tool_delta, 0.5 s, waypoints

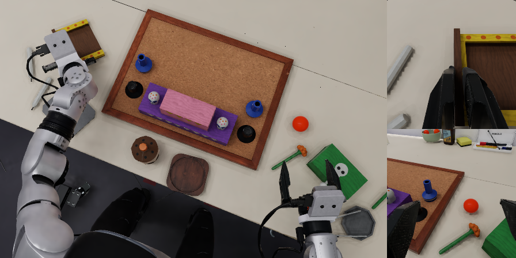R 223 700 84, -3 21 98, 100 1 3, 81. L -320 807 382, -46 50 73, 87 11 48, 7. Camera 849, 0 97 22, 100 0 0

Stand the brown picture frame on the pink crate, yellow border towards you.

R564417573528527547461 L549518437466515493493
